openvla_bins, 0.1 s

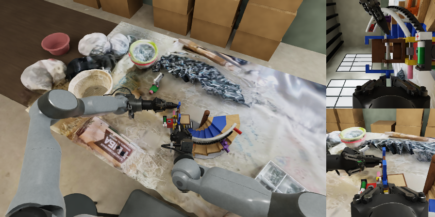R 74 74 912, -2 -48 88, 100 3 4, 12. L 68 -13 970, 100 3 3, -5 53 85, 11. Camera 949, 0 -53 -85

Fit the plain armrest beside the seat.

128 128 128 128 128 128 0 128 128 128 128 128 128 0
